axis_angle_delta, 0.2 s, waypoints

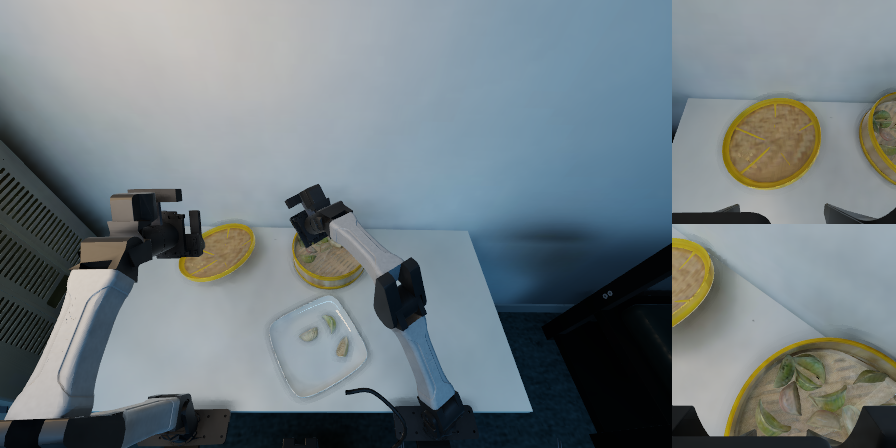R 480 14 128, 48 36 -80, 61 -80 1, 44. L 337 303 299, 75 1 -67, 2 -100 1, 74. Camera -78 -30 893, 63 -4 -77, -2 -100 3

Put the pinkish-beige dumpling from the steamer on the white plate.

right position: -0.2 -1.2 -1.0; rotation: -0.75 0.67 0.02 2.8; gripper: 4.4
left position: 0.0 0.0 0.0; rotation: 0.02 0.98 0.18 0.1
